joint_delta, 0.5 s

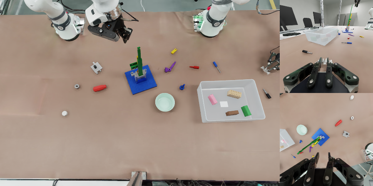R joints 68 3 -20 -101 9 104 71, 357 -62 379, -9 9 -99, -39 -92 -5, 35. L joints -53 -75 118 -116 11 116 116, 349 836 48, 50 -77 -41, -84 -54 0, 18. Camera 871 50 1022, -35 -4 -94, 0 100 -4

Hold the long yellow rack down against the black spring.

R545515548444334667272500 L500505500496500500499482
